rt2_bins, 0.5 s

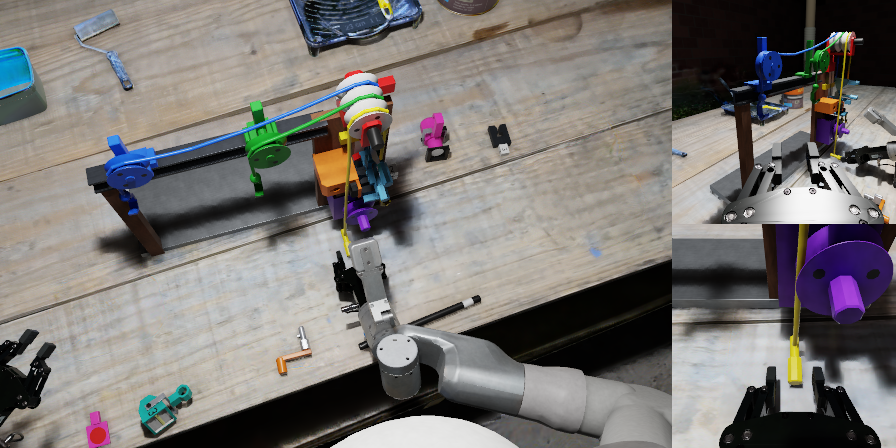R 464 -110 30, 88 -3 -47, -3 -100 1, 33. L 390 341 288, 60 -78 17, -80 -61 0, 23. Camera 119 34 1067, 37 -12 -92, -31 -95 0

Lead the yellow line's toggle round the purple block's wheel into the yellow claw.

0 138 127 122 129 129 128 131 128 128 128 128 128 128 171
